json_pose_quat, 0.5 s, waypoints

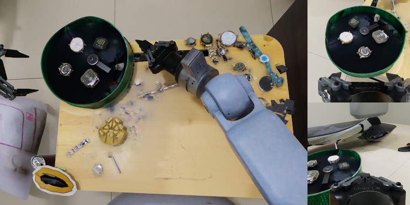R 589 89 90, 60 70 -38, 75 -66 -3, 0. L 506 381 83, 20 -51 -84, -93 -36 0, 103. Camera 310 -9 694, 18 8 -98, 1 -100 -8
{"right": {"position": [0.589, 0.089, 0.090], "rotation": [0.239, -0.760, -0.336, -0.502], "gripper": 0.000}, "left": {"position": [0.506, 0.381, 0.083], "rotation": [0.161, 0.790, -0.542, 0.235], "gripper": 0.103}}

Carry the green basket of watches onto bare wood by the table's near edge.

{"right": {"position": [0.593, 0.098, 0.090], "rotation": [0.247, -0.753, -0.346, -0.501]}, "left": {"position": [0.508, 0.389, 0.081], "rotation": [0.159, 0.786, -0.554, 0.225]}}
